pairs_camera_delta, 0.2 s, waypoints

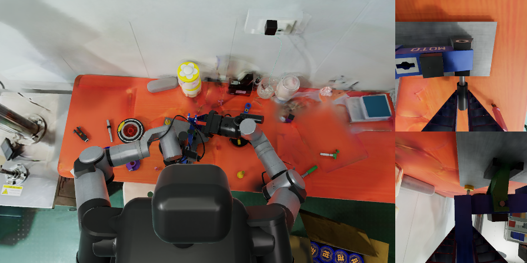R -22 -44 1213, -82 -15 56, -24 97 -10, 20. L -113 122 1226, 0 31 95, -23 92 -30, 15. Camera 1244, 0 -31 -95

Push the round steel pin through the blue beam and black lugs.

R: position x=+0 y=+0 z=+0 grip=-20 | L: position x=+8 y=+1 z=-1 rotation rx=+0.1 ry=+0.6 rz=+0.0 grip=-15
